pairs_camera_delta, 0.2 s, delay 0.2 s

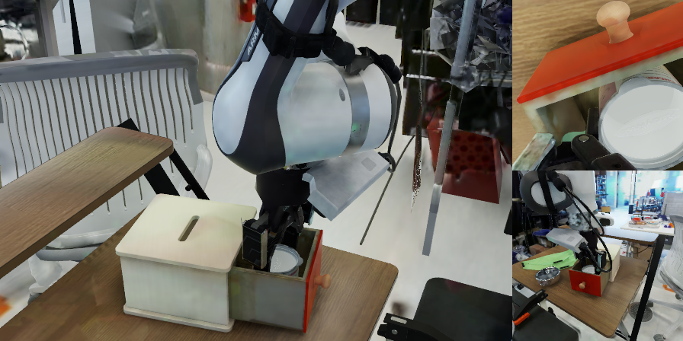R 26 124 809, -8 85 52, -57 39 -72, 66. Camera 571, 0 -88 -48

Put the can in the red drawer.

position x=+0 y=+0 z=+0 grip=+15
